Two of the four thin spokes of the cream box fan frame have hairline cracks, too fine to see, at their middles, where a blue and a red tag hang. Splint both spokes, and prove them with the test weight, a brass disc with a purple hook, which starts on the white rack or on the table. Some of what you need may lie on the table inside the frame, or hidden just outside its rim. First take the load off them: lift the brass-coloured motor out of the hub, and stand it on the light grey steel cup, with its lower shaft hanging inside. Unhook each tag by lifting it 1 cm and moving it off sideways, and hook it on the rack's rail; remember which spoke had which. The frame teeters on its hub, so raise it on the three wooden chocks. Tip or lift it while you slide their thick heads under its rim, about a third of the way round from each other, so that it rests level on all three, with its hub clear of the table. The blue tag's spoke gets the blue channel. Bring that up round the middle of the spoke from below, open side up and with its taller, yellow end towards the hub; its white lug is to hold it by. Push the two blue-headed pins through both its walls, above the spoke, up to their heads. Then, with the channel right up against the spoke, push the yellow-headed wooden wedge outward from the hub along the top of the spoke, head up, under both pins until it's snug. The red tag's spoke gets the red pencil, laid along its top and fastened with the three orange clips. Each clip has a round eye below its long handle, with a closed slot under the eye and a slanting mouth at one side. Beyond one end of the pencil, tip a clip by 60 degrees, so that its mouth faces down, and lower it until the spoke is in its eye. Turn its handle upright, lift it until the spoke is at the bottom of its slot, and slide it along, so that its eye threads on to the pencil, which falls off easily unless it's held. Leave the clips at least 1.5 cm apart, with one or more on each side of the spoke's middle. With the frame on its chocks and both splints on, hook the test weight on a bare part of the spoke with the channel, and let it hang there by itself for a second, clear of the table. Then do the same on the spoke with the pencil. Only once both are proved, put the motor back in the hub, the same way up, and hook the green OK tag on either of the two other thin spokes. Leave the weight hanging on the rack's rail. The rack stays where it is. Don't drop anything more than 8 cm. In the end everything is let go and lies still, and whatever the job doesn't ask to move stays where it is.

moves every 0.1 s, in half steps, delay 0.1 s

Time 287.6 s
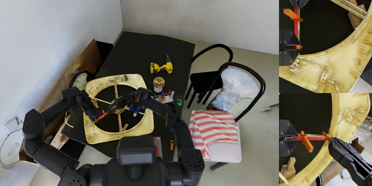C555 R430775401427567488443450566006e541717353 L410770384506600493424500435008e372681322

L492498510481498485493
L494498506490498492493e509522518
L496502504e500514502
hold
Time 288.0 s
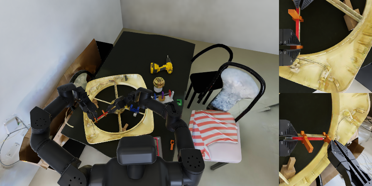C555 R430775401427567488443450566006e541717353 L409770385513598485424500435008e375683326

hold
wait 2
L498500500498500498493
L500500500
L500502502498500500493
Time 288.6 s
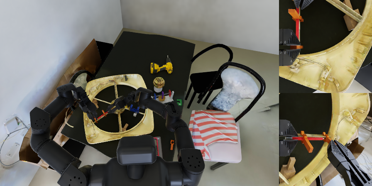C555 R430775401427567488443450566006e541717353 L409770385513598485424500435008e375684326

L502498502
L502496502
L502494500
L502494500
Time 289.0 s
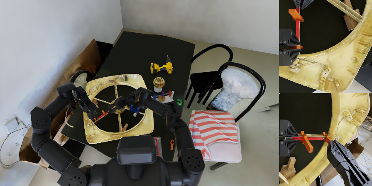C555 R430775401427567488443450566006e541717353 L409770385513598484424499435008e375684327

L500500500
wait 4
L502500500
hold
L502500500
L504496500
L504494500
L502494500
L500494500
L500494500
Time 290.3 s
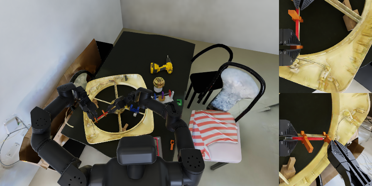C555 R430775401427567488443450566006e541717353 L409769385513598484424499435008e375684327

L502494502
L502496500
hold
hold
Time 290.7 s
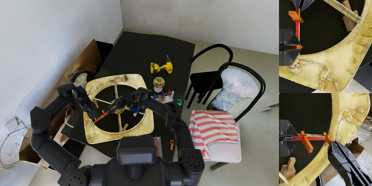C555 R430775401427567488443450566006e541717353 L409768385513598484424500435008e375684327

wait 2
L502498502
L504496506
L510498510
L512498511
L510498508
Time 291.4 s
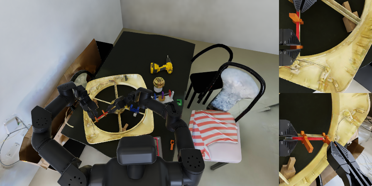C555 R430775401427567488443450566006e541717353 L411768386513598483424499435008e376683328

L510500510
L514500511
L512500509
L512500509
